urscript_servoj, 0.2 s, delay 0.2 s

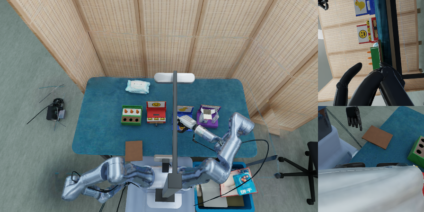R joints 66 -61 -21 -120 -73 72 16, 301 -71 229, -36 73 -58, 84 53 14, 20, tips -6 99 111, -24 115 139, -25 80 84, -39 82 69, -57 80 62. L joints 16 -84 9 -104 77 41 -87, 92 202 25, 97 -25 6, 10 13 -99, 34, tips 28 92 117, 56 119 141, 46 80 85, 53 84 62, 67 80 48. Camera -134 30 1366, 47 1 -88, 3 -100 0
servoj([1.1564, -1.0709, -0.3641, -2.0904, -1.2820, 1.2608, 0.2805]) # right
rq_move(206) # right
set_thumb([-0.006, 0.099, 0.111]) # right
set_index([-0.024, 0.115, 0.139]) # right
set_middle([-0.025, 0.080, 0.084]) # right
set_ring([-0.039, 0.082, 0.069]) # right
set_little([-0.057, 0.080, 0.062]) # right
servoj([0.2798, -1.4618, 0.1532, -1.8075, 1.3516, 0.7125, -1.5255]) # left
rq_move(170) # left
set_thumb([0.028, 0.092, 0.117]) # left
set_index([0.056, 0.119, 0.141]) # left
set_middle([0.046, 0.080, 0.085]) # left
set_ring([0.053, 0.084, 0.062]) # left
set_little([0.067, 0.080, 0.048]) # left

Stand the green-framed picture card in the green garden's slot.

rq_move(191) # right
set_thumb([-0.006, 0.099, 0.110]) # right
servoj([0.2771, -1.5482, 0.1238, -1.7315, 1.3523, 0.6463, -1.7450]) # left
rq_move(173) # left
set_thumb([0.027, 0.092, 0.116]) # left
